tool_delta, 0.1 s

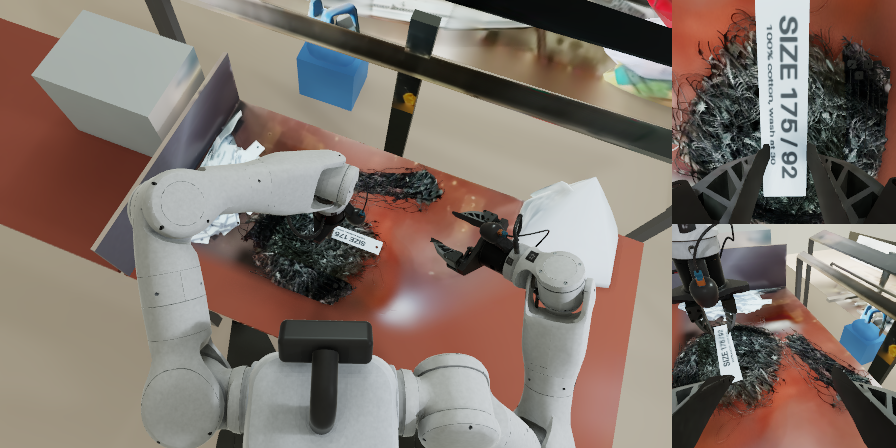R 249 942 378, -63 49 60, 69 1 72, 82. L 4 1074 426, 0 100 0, -36 0 -93, 33. Camera 1203, 1 93 38, 100 -2 0

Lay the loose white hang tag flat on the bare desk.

R520473547513498490500 L500500500500500500494
